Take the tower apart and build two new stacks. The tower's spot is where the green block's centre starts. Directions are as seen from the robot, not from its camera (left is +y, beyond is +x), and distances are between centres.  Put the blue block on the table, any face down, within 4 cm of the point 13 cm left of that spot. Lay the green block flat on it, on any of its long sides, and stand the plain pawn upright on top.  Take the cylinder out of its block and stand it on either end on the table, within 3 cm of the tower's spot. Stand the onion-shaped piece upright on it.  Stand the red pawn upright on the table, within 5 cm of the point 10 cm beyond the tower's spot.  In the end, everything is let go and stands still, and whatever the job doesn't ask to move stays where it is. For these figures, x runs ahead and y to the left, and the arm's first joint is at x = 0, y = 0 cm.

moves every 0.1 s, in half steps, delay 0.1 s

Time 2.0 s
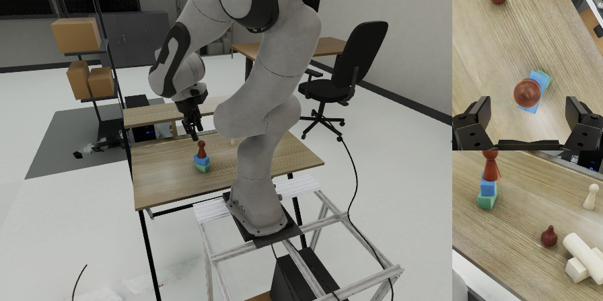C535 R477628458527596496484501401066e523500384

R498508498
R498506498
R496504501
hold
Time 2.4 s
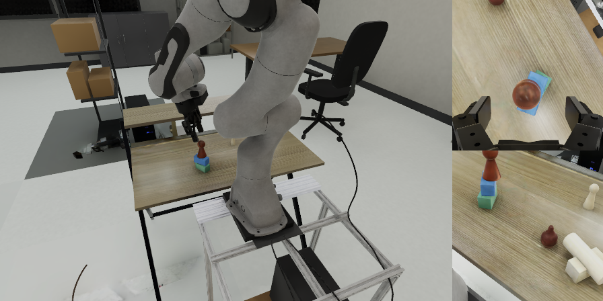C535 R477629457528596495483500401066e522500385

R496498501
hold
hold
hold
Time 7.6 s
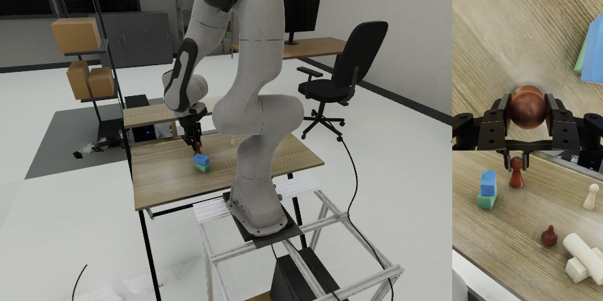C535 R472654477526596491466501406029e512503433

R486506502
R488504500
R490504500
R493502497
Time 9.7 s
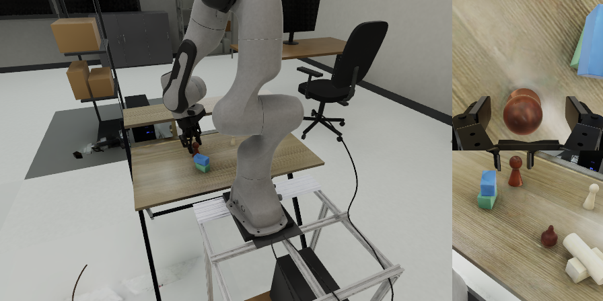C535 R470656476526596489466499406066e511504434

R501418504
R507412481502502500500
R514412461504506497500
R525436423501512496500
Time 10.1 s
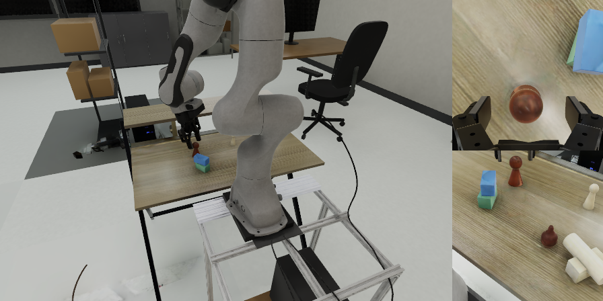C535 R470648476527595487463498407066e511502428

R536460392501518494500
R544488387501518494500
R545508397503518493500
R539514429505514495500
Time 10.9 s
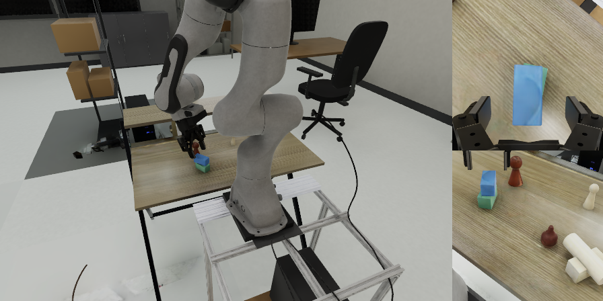C535 R476649457532593482452499412066e511499416

R504496497505504503500
R504496497505504503500
R504496497505504503500
R506496497
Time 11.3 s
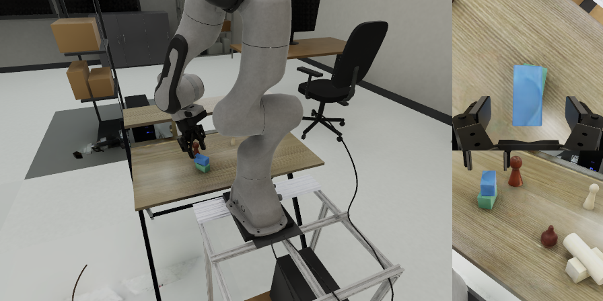C535 R475649457531593482451499413066e511499416

R508494497
R508492501
R509492503
R505494503
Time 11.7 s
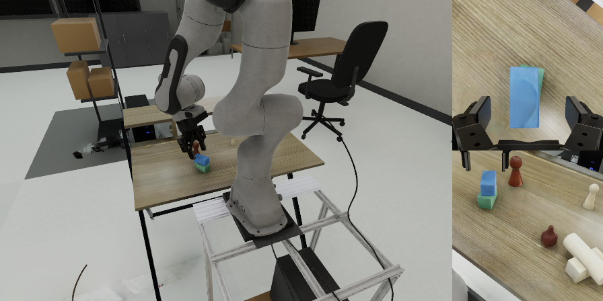C535 R476649456530594483450500413066e512499414

R503496504
hold
hold
hold
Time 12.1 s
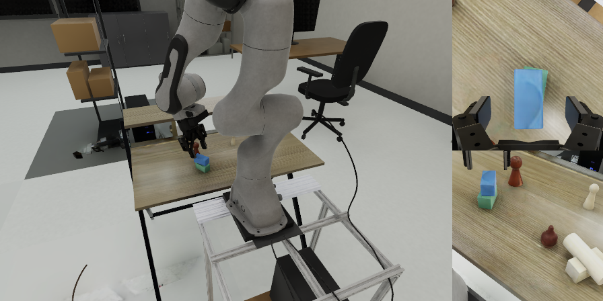C535 R477648456530594484450501414066e512499412

hold
R498502498
R498502498
hold
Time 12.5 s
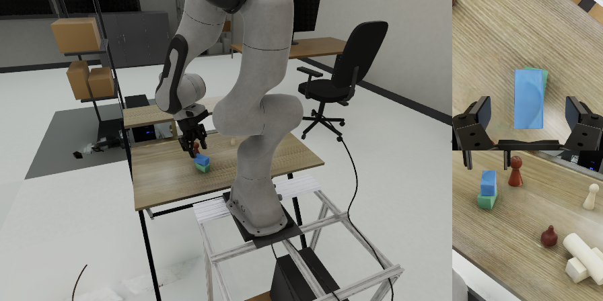C535 R477648456530594484450501413066e512499412

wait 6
R500510498
R502518498
R504530497
R506540497
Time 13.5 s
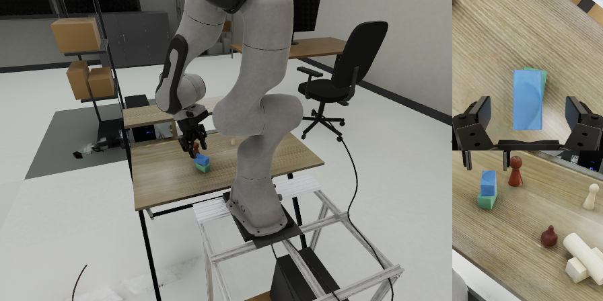C535 R477649456530594483450500413066e512499414

R506540501
R506536501
R505526503
R505516505
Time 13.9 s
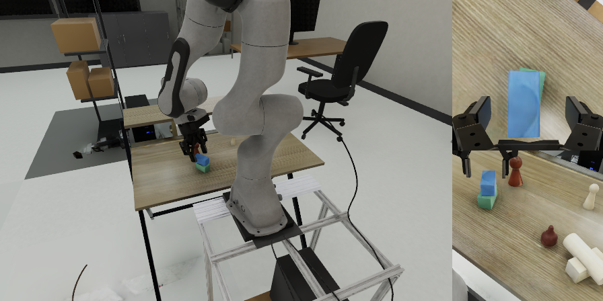C535 R477653455529594481451498413066e511500418

R504510510504500499492
R504508511506500499492
R504508511506500499486
R506508509504500497493
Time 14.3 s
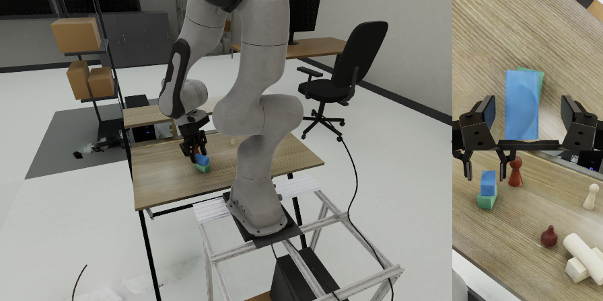C535 R477654455529594482451498413058e511500420

R505508505504500497485
R502508502502500498491
R500506500500500500483
R500504500500500500491
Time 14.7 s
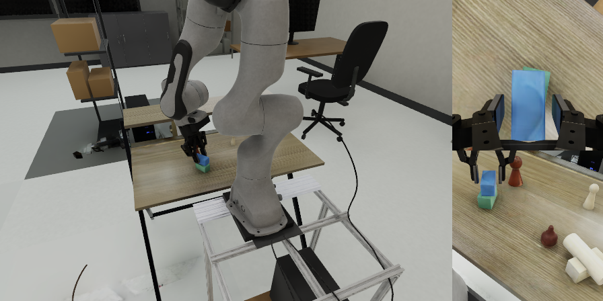C535 R478655456530594483451500413042e511500421

R500500500500500500486
R500498502500500500493
R498496502500500500488
R498496502500500500494
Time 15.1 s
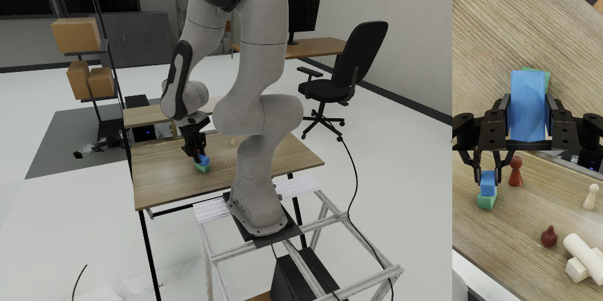C535 R478655456530594483451499413028e511500421

R498496502500500500472
R500496500500500500474
R500482500500500500474
R500466500500500500474
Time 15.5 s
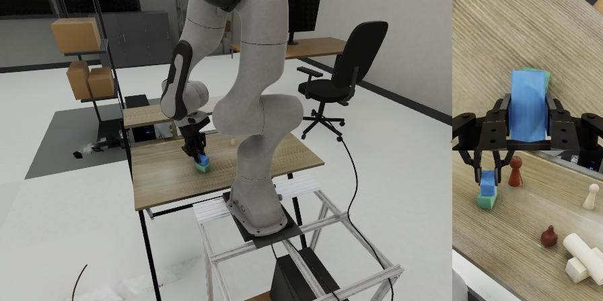C535 R478655456529594483451499413026e511500421

R489448496500496500490
R478432492500492500490
R441440474502480500490
R407456455504470499490
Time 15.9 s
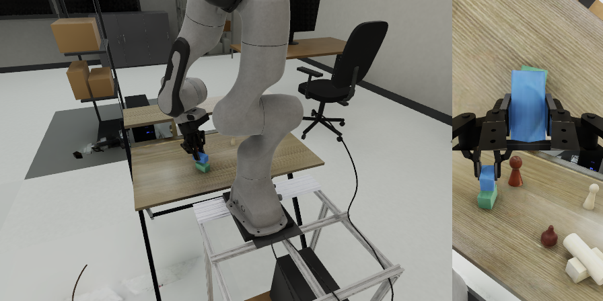C535 R476651456530594482451499413026e511500418

R382488437502460500490
R372514426500458500490
R388538436498462498490
R403556445494470499490
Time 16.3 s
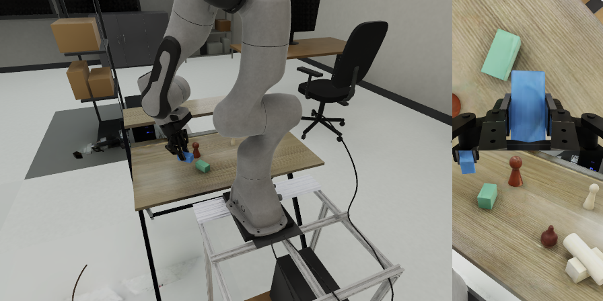C535 R458649448533594495473504404026e507501418

R426562460490480500490
R444564469490486500490
R464554482492492499490
R476546488494494499490
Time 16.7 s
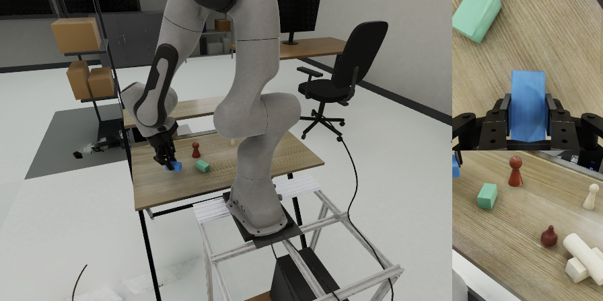C535 R450657443533594495482501402026e502505429

R485532492
R487524494
R489516496
R489512496
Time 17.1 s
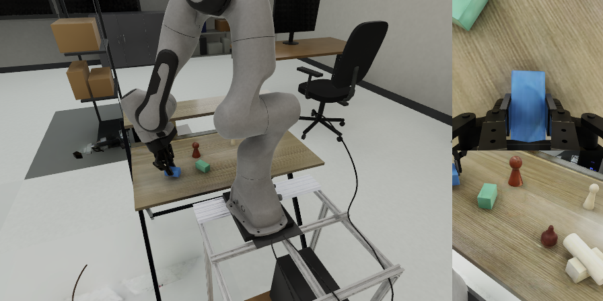C535 R449661443533594493483499401026e499508435

R489508496
R491506495
R491504495
R491504497
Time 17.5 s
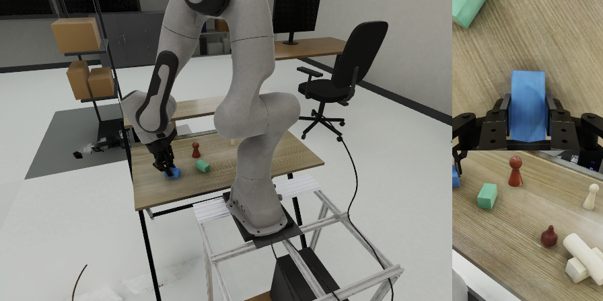C535 R449662443533594494483499401026e498509436

R491504497
R491504495
R491502495
R493502497
hold
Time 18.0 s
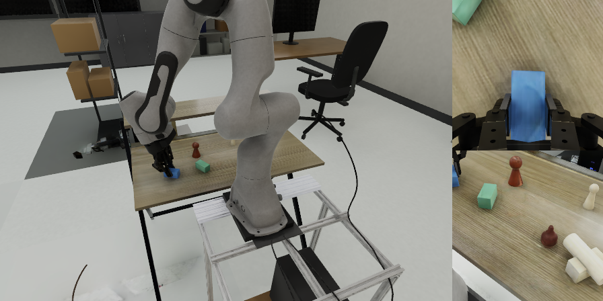C535 R448662442533594494484500401026e498509437

hold
hold
hold
R502502500500502500540
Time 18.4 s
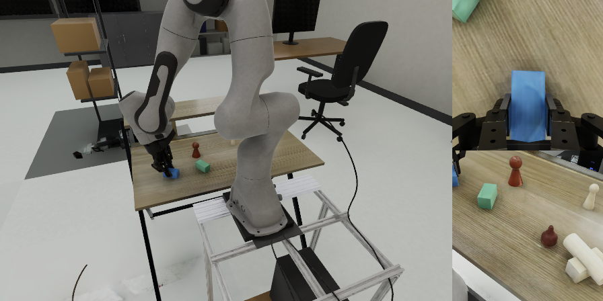C535 R448662442533594494484500401026e497509437

R502502500500500500540
R502500500500500500540
R502498500500500500531
R500482500500500500518
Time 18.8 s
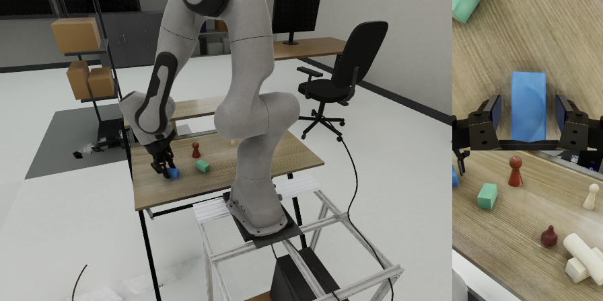C535 R448663442534594494484499401061e497509437

R498468500500500500505
R509444505500506500500
R524420508500514500500
R566412527502530500500
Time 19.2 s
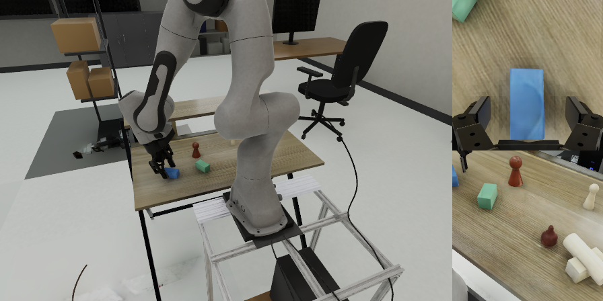C535 R447660442533594491480498402066e499508434

R606412549504542499500
R644436561506552499500
R665460561506560499500
R652490549504554499500
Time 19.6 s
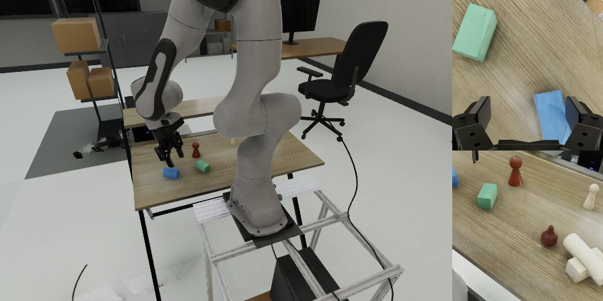C535 R460652450531594483455499411066e506502426

R630512535504546501500
R586524514503532504500
R553528499501522504500
R527516493501512504500
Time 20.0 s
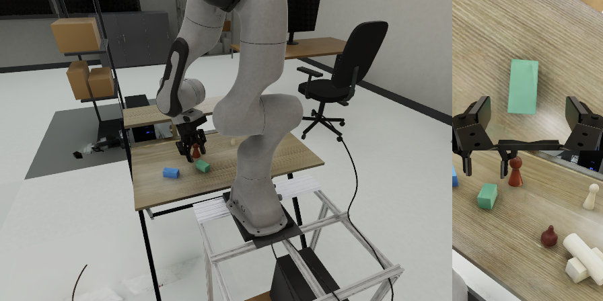C535 R476655456528594478439500421066e511501423

R511510492500508502500
R505504493
R505502495
R505500495
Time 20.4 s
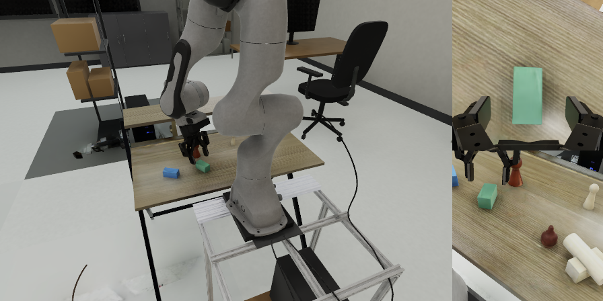C535 R477656455527594477437500422066e511501424

R505500495
R505500495
R505500495
R503498495
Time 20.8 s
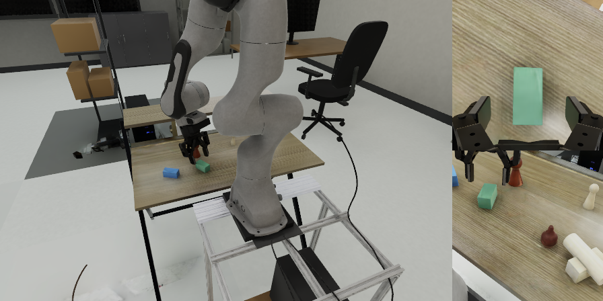C535 R478656455527594477436500423066e511501424

R501498496
R500496498
R500496500
R500496502
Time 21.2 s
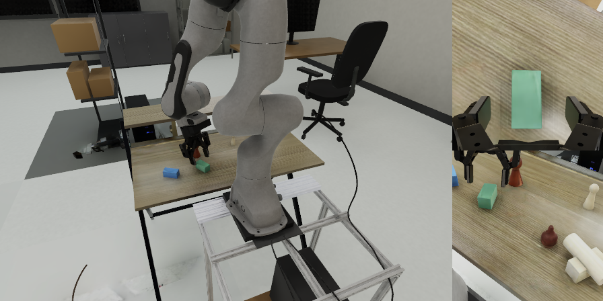C535 R478656454526594477435499424066e511501424

R502496502
R503496504
R503496504
R503496504
R502496502
R502496502
hold
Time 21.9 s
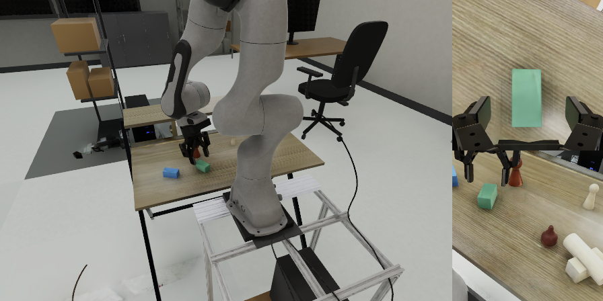C535 R477656455526594477435500424066e511501423

hold
hold
hold
hold
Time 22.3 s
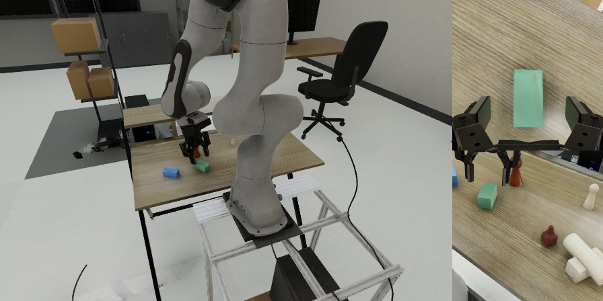C535 R478656455526594478436500423066e511501423

hold
R502508498
R504516497
R505528495
R505540495
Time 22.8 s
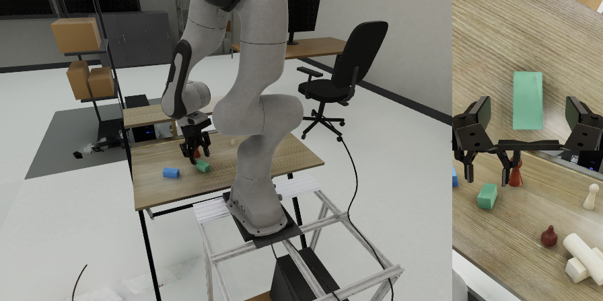C535 R478656454526594477436499423066e511501423

R504542497
R502542498
R498536498
R494530501
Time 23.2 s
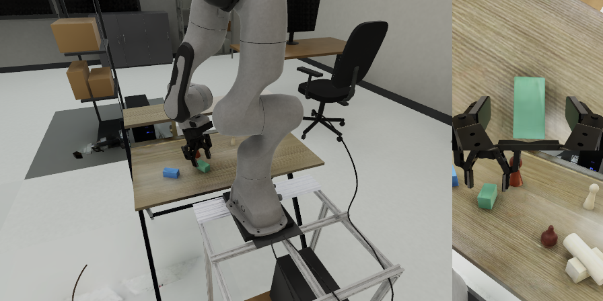C535 R480659454526594478437500422066e511501425

R494526503500504500492
R493522505500504500492
R495522505500504500486
R494522503500504498493
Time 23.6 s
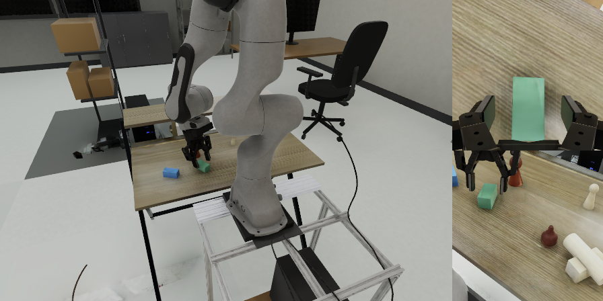C535 R480659454526594478436500423058e511502427

R494520501500502498485
R494518499498502498491
R492512499498500500483
R492506501498500500491
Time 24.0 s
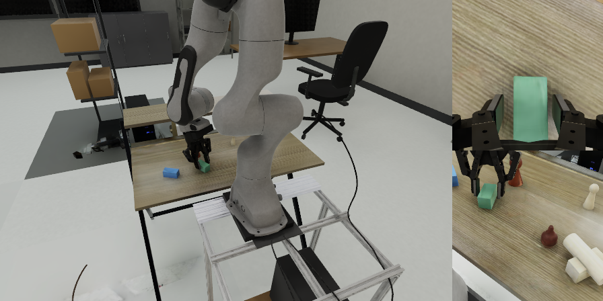C535 R480662454526594478435500424043e510503430

R494500501500498500486
R498496502502498500493
R502494500502498500488
R502492500502500498494
